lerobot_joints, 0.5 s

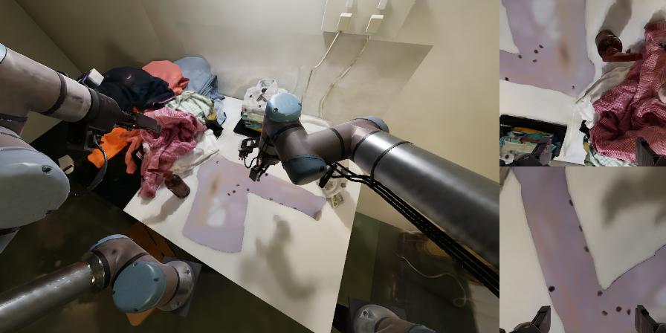R joints 118 -83 103 -117 -83 -28, 410 61 204, 5 17 -98, -84 53 4, 87. L joints 71 -126 112 -103 -82 -15, 379 396 424, 49 -1 -87, 2 100 0, 88. Camera 84 1 757, 51 18 -84, 19 -98 -10
{"right_j1.pos": 118.1, "right_j2.pos": -82.6, "right_j3.pos": 103.3, "right_j4.pos": -117.5, "right_j5.pos": -83.1, "right_j6.pos": -28.5, "right_grip.pos": 100, "left_j1.pos": 71.2, "left_j2.pos": -126.0, "left_j3.pos": 111.9, "left_j4.pos": -103.4, "left_j5.pos": -81.6, "left_j6.pos": -15.1, "left_grip.pos": 100}

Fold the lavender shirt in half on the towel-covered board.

{"right_j1.pos": 138.8, "right_j2.pos": -70.2, "right_j3.pos": 101.3, "right_j4.pos": -123.6, "right_j5.pos": -87.3, "right_j6.pos": -24.9, "right_grip.pos": 100, "left_j1.pos": 71.2, "left_j2.pos": -126.0, "left_j3.pos": 111.9, "left_j4.pos": -103.4, "left_j5.pos": -81.6, "left_j6.pos": -15.1, "left_grip.pos": 100}
